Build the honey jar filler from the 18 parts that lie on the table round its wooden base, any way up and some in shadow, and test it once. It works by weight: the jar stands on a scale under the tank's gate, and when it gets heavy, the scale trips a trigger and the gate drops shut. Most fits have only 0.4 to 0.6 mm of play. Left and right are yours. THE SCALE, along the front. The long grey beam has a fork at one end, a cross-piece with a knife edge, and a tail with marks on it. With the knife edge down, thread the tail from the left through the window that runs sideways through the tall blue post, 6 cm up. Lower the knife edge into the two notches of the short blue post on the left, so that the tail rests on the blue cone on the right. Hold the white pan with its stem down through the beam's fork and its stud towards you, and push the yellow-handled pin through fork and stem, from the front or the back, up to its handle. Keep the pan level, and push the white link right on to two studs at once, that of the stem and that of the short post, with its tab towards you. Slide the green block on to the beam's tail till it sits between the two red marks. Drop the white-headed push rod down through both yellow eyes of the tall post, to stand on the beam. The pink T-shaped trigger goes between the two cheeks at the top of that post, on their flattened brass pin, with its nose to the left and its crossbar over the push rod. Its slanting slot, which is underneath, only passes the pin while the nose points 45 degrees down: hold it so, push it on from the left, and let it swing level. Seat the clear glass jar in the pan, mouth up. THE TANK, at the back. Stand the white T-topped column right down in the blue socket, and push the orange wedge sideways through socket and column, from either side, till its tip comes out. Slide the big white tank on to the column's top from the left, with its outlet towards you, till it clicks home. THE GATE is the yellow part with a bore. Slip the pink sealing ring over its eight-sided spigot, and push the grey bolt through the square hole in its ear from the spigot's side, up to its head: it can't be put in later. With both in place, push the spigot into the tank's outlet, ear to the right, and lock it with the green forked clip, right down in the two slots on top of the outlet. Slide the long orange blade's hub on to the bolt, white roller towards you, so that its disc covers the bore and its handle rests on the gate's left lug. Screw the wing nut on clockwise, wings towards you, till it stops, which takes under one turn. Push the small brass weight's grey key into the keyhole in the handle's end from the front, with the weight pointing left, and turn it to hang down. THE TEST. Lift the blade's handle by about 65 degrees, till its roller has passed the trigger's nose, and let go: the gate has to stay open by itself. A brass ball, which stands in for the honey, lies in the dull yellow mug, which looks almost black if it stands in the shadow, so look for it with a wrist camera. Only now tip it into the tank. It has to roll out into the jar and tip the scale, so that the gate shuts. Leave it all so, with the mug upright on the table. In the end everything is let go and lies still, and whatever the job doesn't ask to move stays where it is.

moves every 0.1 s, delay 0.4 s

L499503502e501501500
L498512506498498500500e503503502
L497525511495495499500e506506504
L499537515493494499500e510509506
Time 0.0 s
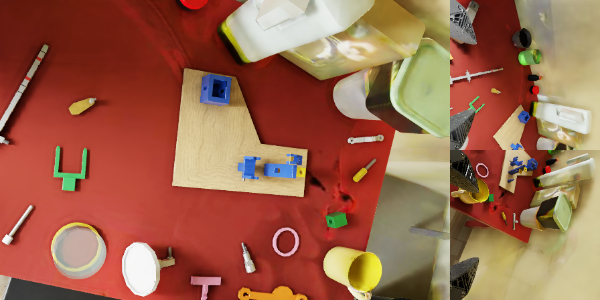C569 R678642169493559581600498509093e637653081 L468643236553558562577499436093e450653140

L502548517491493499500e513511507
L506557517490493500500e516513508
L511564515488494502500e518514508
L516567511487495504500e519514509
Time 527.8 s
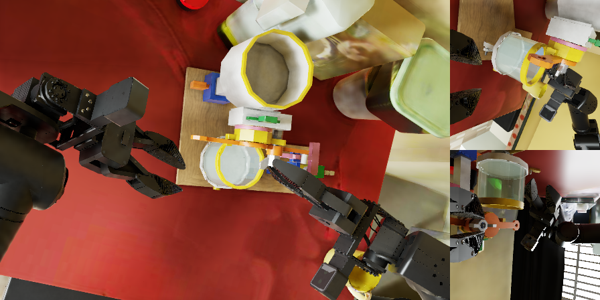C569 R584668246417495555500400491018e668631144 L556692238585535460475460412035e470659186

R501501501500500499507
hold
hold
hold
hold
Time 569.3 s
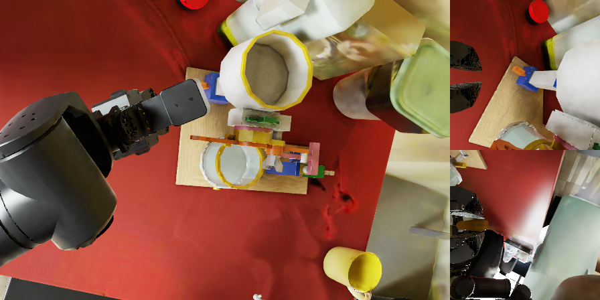C569 R573666190417543536447419476020e682594117 L549697267553582523539500408015e457639201

R500501498
hold
hold
hold
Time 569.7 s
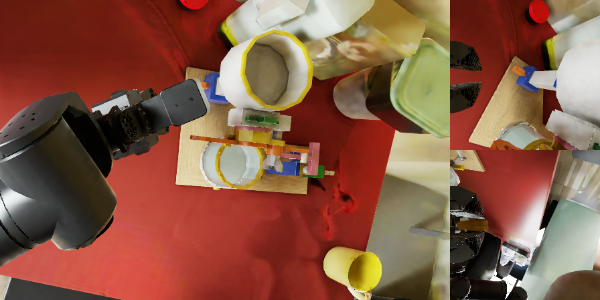C569 R573666188418545536445420477020e682593115 L549697267553582523539500408015e457639201

R503499504500502501490e500501498
R510497514500507503490e499506489
R520495525500515507490e498514476
R528492534501522511490e495524465
R533490539502526515490e491535459
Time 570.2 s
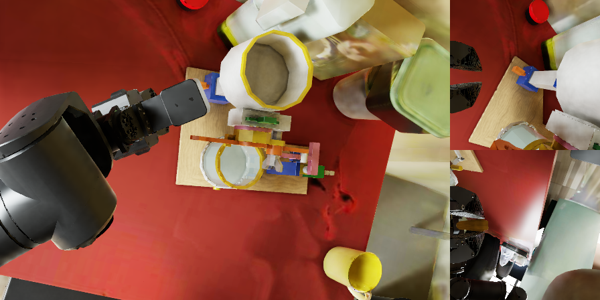C569 R573666188418545536446419477020e681595113 L549697267553582523539500408015e457639201

R536488542502528519490e486543460
R532486541502528524490e479555464
R523484540503527527490e472565472
R512485537504523529490e467568484
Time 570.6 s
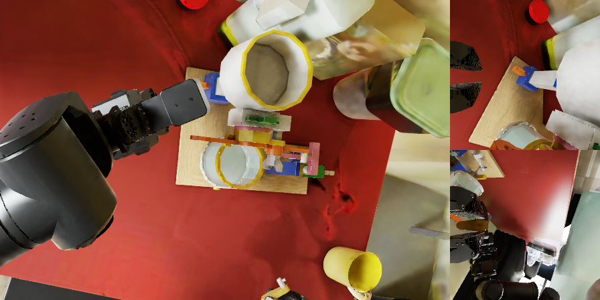C569 R585661204428530563455411491020e678607101 L549697267553582523539500408015e457639201

R497485534504518530490e463569496
R483484531503513530490e460565508
R470481527503509528490e460558517
R463479523503505524490e463549523
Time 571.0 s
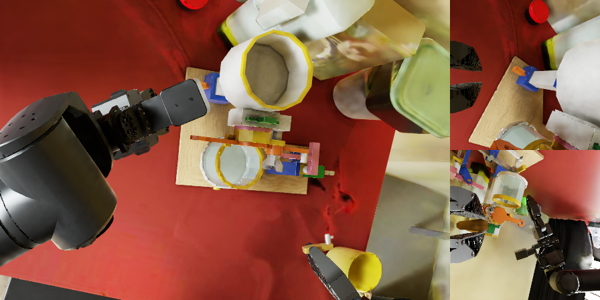C569 R595655219448505585484401497020e669626092 L549697267553582523539500408015e457639201

R460480517502501520490e468538524
R465483512502499515490e475527521
R476490506501498509490e485515514
R488497501500499504490e494506506
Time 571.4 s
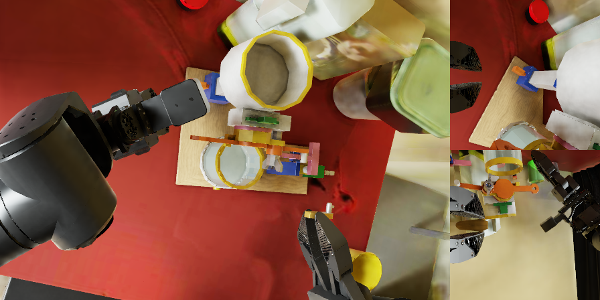C569 R585646232465483592524403491020e654649096 L549697267553582523539500408015e457639201

R495501499
R495501498
R496500498
R496500498
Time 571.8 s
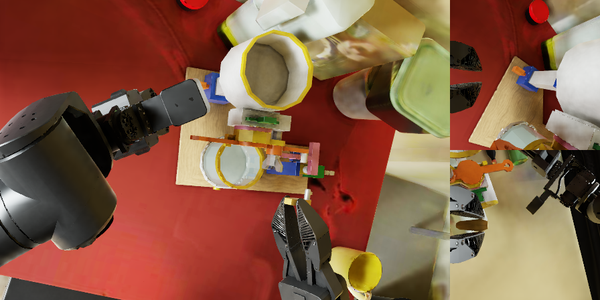C569 R579642235467478592535407490020e647657101 L549697267553582523539500408015e457639201

R497500499
R498500499
hold
hold
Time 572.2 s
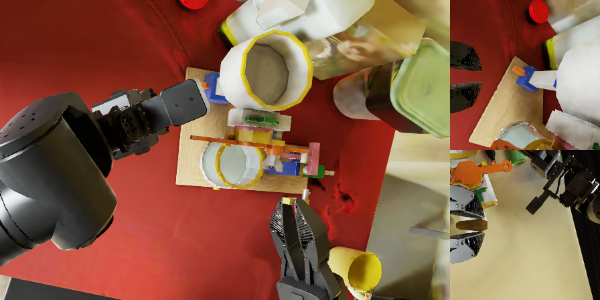C569 R578642235467478592535407490020e647657102 L549697267553582523539500408015e457639201

R495508504500500498490e497503505
R483527515498501493490e489511518
R465548528496501488490e479519535
R445556532497499483490e472521548
R434550528500497481490e470517553
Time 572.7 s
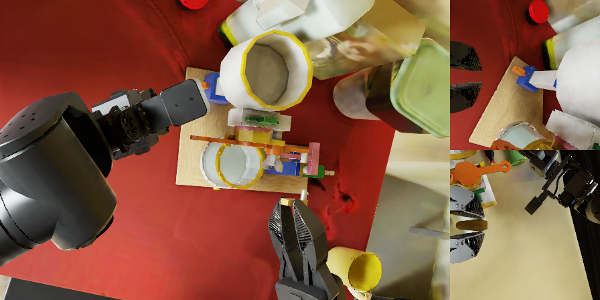C569 R577643235466478591534407490020e645658105 L549697267553582523539500408015e457639201

R437537520502496482490e474511548
R455522512502496487490e483505533
R481509505501498494490e493501515
R498503502
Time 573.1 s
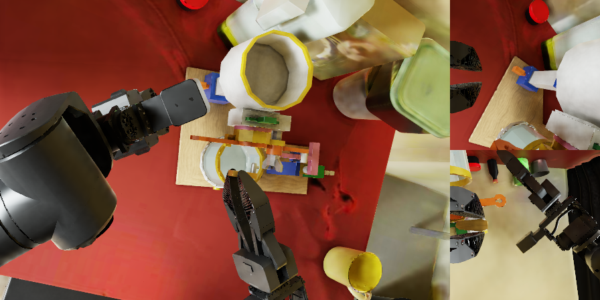C569 R559662246463488592513401492020e638664117 L549697267553582523539500408015e457639201

R501502501
R501502501
R501502501
hold
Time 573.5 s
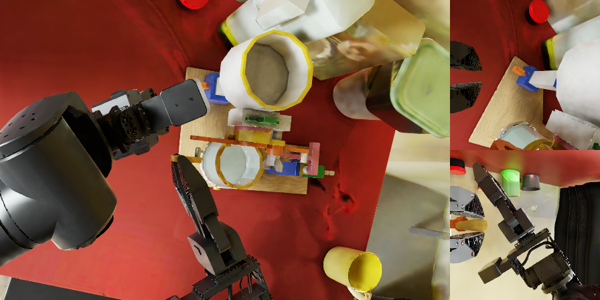C569 R547667249458490590502400491020e632666127 L549697267553582523539500408015e457639201

hold
hold
hold
R500500501
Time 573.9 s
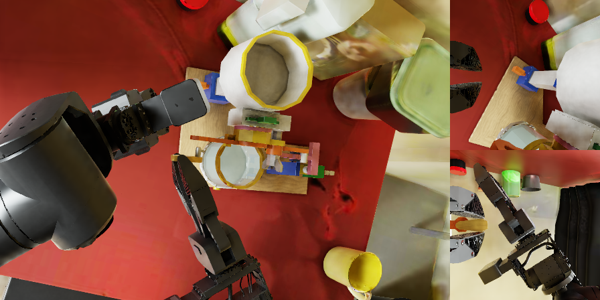C569 R548668249459491591502400491020e632666127 L549697267553582523539500408015e457639201

R500499502500501500490
R500499503
hold
R500500502501501501490
R499500502
R499500502
hold
R501500501
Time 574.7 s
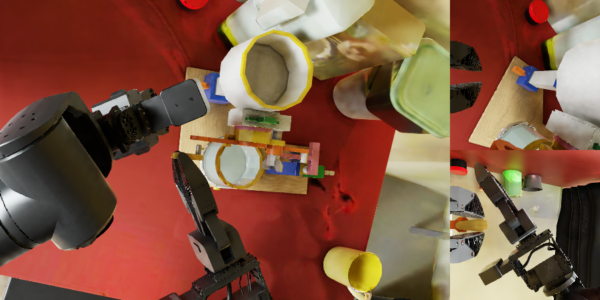C569 R548667250460490591502401490020e631666128 L549697267553582523539500408015e457639201

R501500501
R501499502
R501499503
R501498503
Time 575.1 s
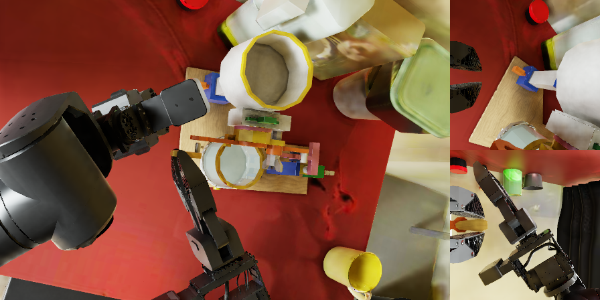C569 R547668251460490591502401490020e631666128 L549697267553582523539500408015e457639201

R501498503
R501498503
R502499503
R502499503
R503499503
R503498504
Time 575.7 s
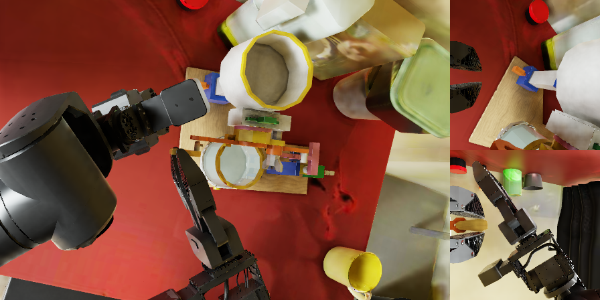C569 R547668251460490591502401490020e630666128 L549697267553582523539500408015e457639201

R503498504
R503498505
R503498505
R504497505
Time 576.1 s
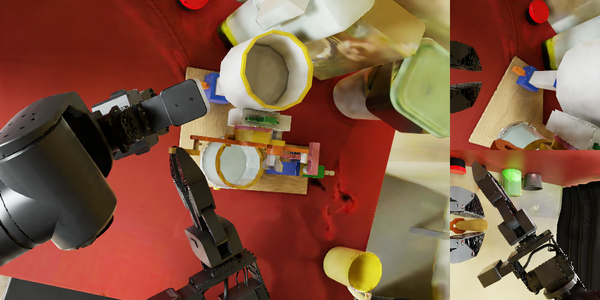C569 R547668252460490591502400490020e630666129 L549697267553582523539500408015e457639201

R505497505
R505497505
R505497506
R505497506
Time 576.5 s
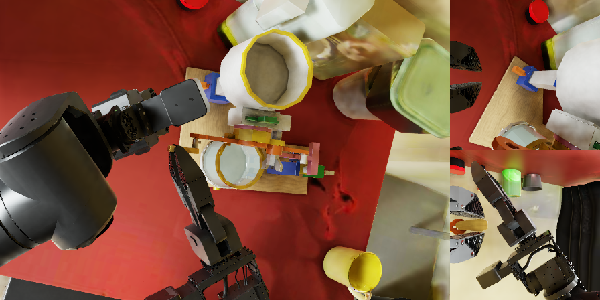C569 R547668252459490591502400490020e630666129 L549697267553582523539500408015e457639201

R505497506
R506497506
R506497507
R500500500500500500490
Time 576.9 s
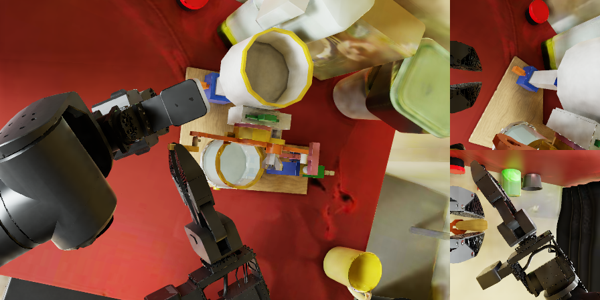C569 R546668253459490591502400491020e630666130 L549697267553582523539500408015e457639201

R500500500
hold
hold
R502499501
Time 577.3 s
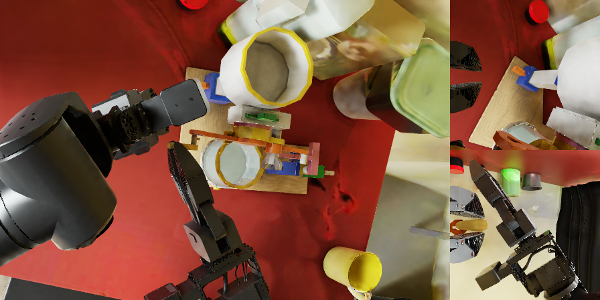C569 R546668253459490591502400491020e630666130 L549697267553582523539500408015e457639201

R503499502
R503499503
R504498503
R505498504501502500490
R506497505
R506497505
R507498505
R507497505
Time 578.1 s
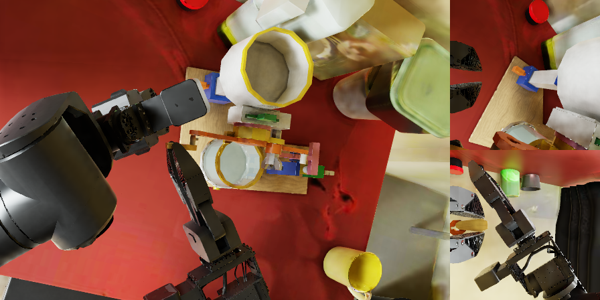C569 R546668253459490591502400490020e630666130 L549697267553582523539500408015e457639201

R508497506
R500500500500500500490
hold
hold
hold
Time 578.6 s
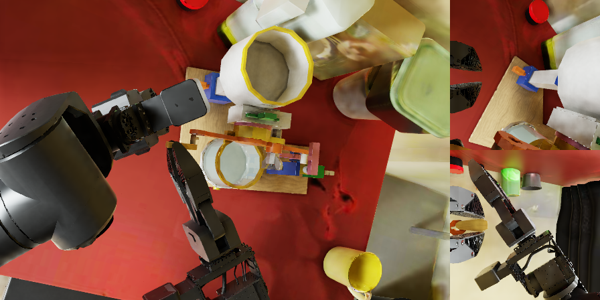C569 R546668254459490591503400490020e629666130 L549697267553582523539500408015e457639201

hold
R501500499
R501500498
R500500497
R500500497
R500501496
R500501496
R499502497
R499502498
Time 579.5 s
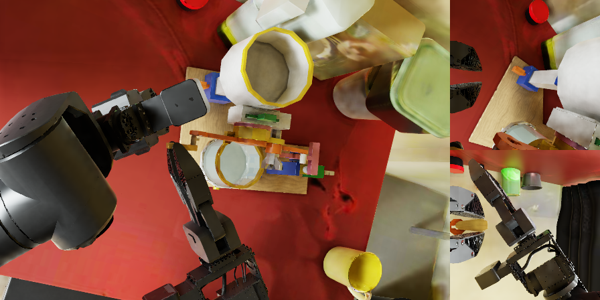C569 R546668253459490591503401490020e629666130 L549697267553582523539500408015e457639201

R499502498
R499502498
R499502498
R499501498
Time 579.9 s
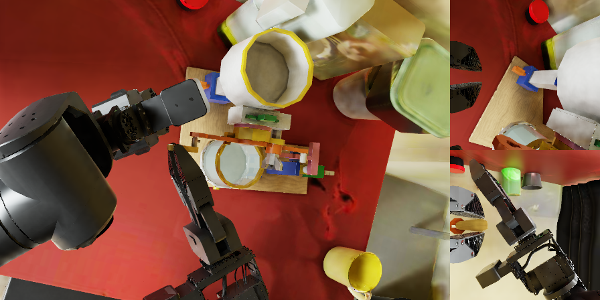C569 R546668253460490591503401490020e630667130 L549697267553582523539500408015e457639201

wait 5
R501499500500501500490
R502499500
R502499500499501500490
R502498500
R503498501499502500490
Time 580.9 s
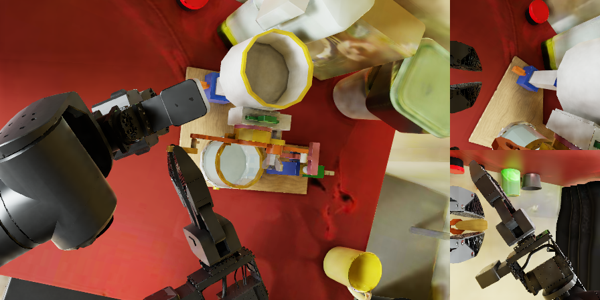C569 R546668252460490591502401490020e630666129 L549697267553582523539500408015e457639201

R504499501
R502498500
R501498501
R502499502
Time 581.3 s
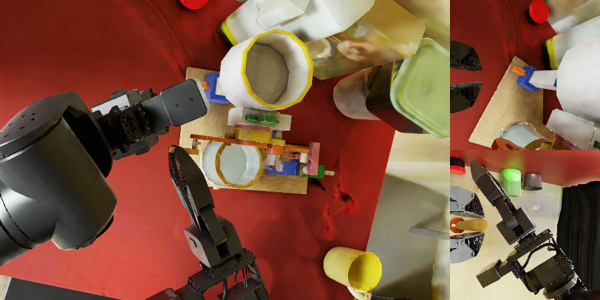C569 R547668252461492592502400492020e630667129 L549697267553582523539500408015e457639201

R502499503
R502499503
R502499503
R502499504
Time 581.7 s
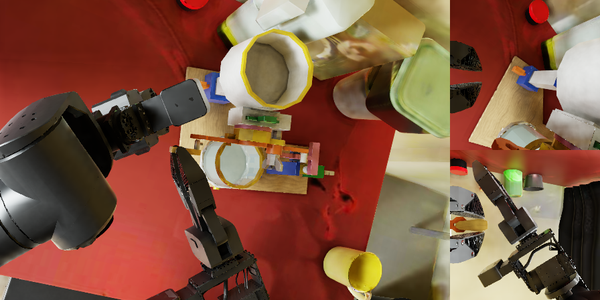C569 R547667252461492592502400492020e630667129 L549697267553582523539500408015e457639201

R502499504
R502498504
R502498504
R502499504
R502499503
R502499503
R502499503
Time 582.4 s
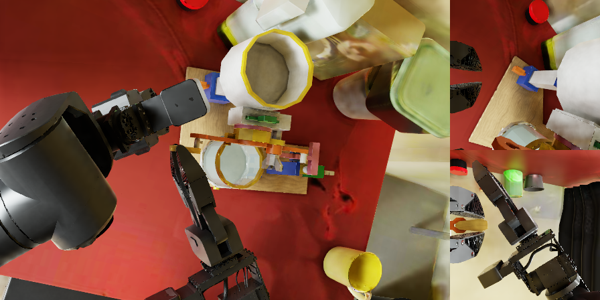C569 R547667253461492592502400492020e630667129 L549697267553582523539500408015e457639201

R502499504
R501499503
R501499502
R501499502
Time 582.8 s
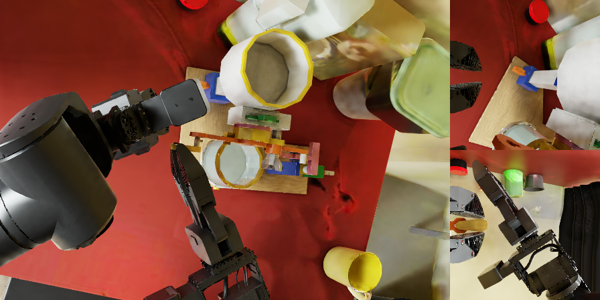C569 R547667253461492592502400492020e629667130 L549697267553582523539500408015e457639201

R501499502
R501499502
hold
R500499502
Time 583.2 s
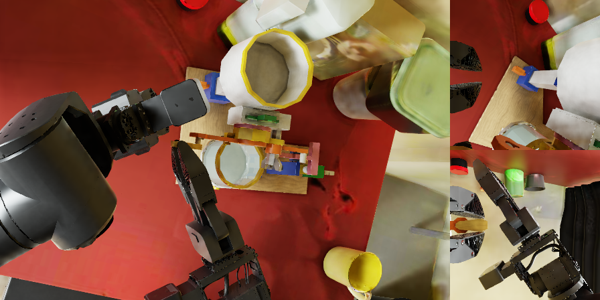C569 R548667254461492592502400492020e629667130 L549697267553582523539500408015e457639201

R500500502e502498506
R501500503e503498507
R498501501
R498503500
R498503500
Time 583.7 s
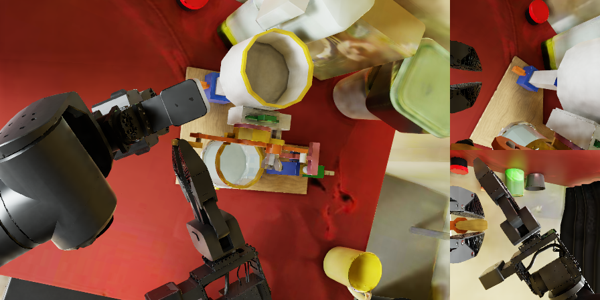C569 R548667255462491592503400492020e630666131 L549697267553582523539500408015e457639201

R498502500
R498502501
R498501500
R498501499
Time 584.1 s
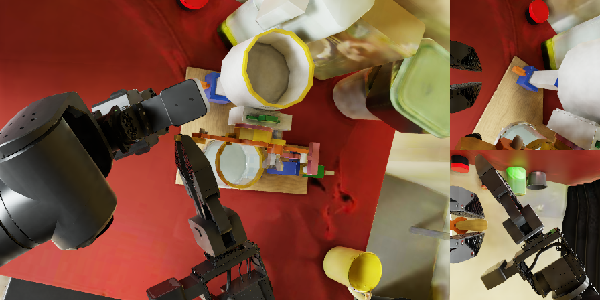C569 R549667256462491592502400491020e630666132 L549697267553582523539500408015e457639201

hold
hold
hold
hold
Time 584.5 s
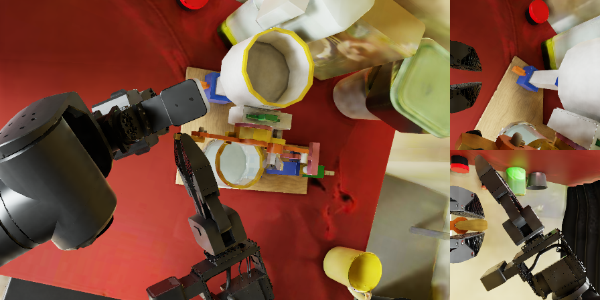C569 R548667256462491592502400492020e630666132 L549697267553582523539500408015e457639201

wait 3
R500502500499501492490
R500504500498502484490
R501503500498501481490
R501504500498501480490
R502504500499501480490
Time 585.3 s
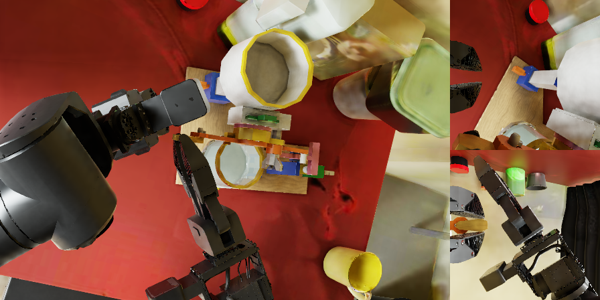C569 R548668256462494592498400493020e631665133 L549697267553582523539500408015e457639201

R501504500498501480490
R502504500498501480490
R503502500498501480490
R503503500498501480490
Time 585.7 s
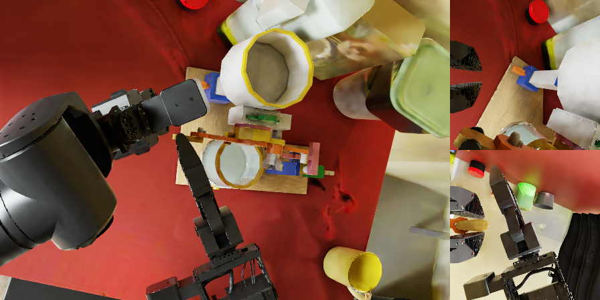C569 R548670256465509593466406497020e633663138 L549697267553582523539500408015e457639201

R503502500499501480490
R503502500499501480490
R503501500498501481490
R502499501499501489490
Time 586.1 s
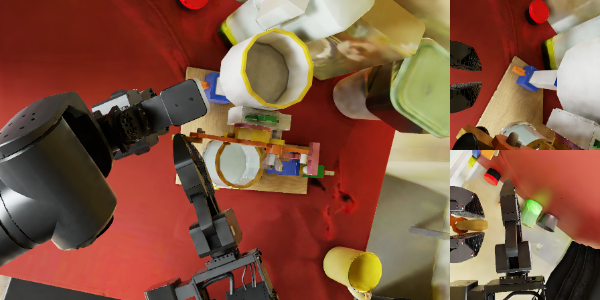C569 R550672256471522593441419501020e636660144 L549697267553582523539500408015e457639201

R501499501499500490490
R502502500498501486490
R502499500499501487490
R501499500500500489490
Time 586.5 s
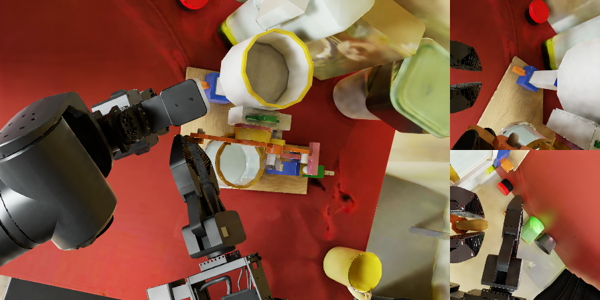C569 R551673256479530593424435504020e637657150 L549697267553582523539500408015e457639201

R502500500499500489490
R502499500499501489490
R502498501500501491490
R501499500500500491490
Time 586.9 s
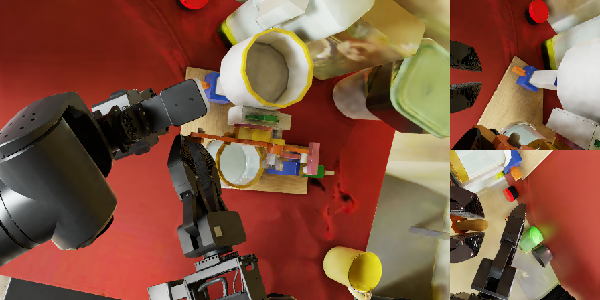C569 R552674256485536592414449506020e636655154 L549697267553582523539500408015e457639201

R503501500499501489490
R503500501499501489490
R501499501499501491490
R502500501499501491490
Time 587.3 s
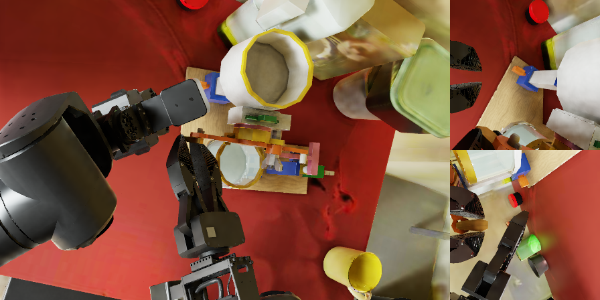C569 R553674256492539592408462507020e635653158 L549697267553582523539500408015e457639201

R502500500499501489490
R503500500499501488490
R502500500499500491490
R501500501500500496490
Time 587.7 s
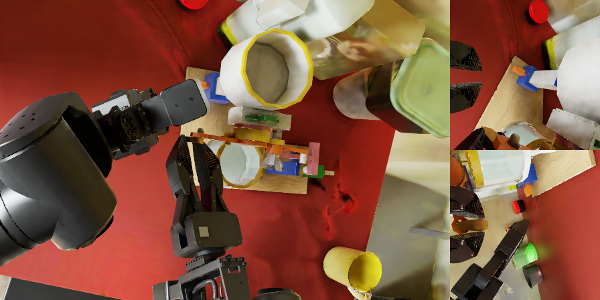C569 R554674256497541591404474509020e634651162 L549697267553582523539500408015e457639201

hold
hold
hold
hold
